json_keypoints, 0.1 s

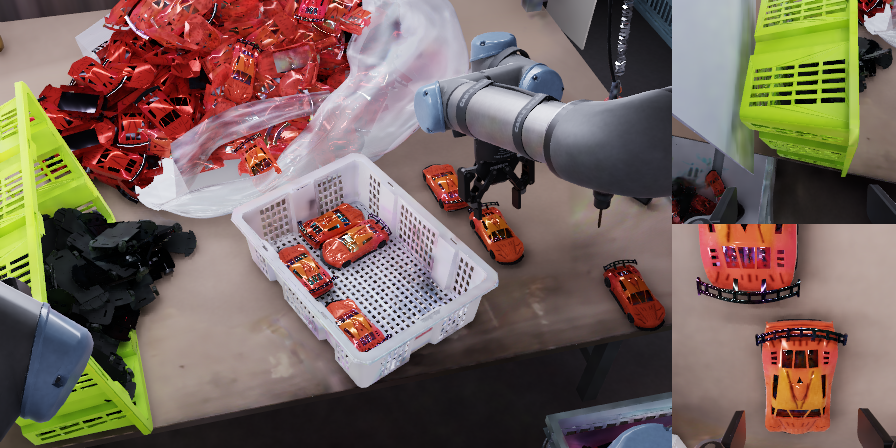R 559 -473 63, -34 3 -94, -7 -100 0, 77. L 373 363 425, 49 0 -87, 1 -100 0, 87. Camera -219 214 1095, 62 -29 -73, -42 -91 0
{"right": {"points": [599.9, -475.7, 176.3, 562.7, -424.0, 63.5, 555.6, -521.0, 63.4]}, "left": {"points": [313.9, 362.2, 529.7, 373.4, 309.3, 425.2, 372.7, 416.4, 425.4]}}

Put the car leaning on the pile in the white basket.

{"right": {"points": [598.7, -475.5, 174.2, 561.1, -423.8, 61.6, 554.0, -521.0, 61.5]}, "left": {"points": [313.9, 362.2, 529.7, 373.4, 309.2, 425.2, 372.7, 416.4, 425.4]}}
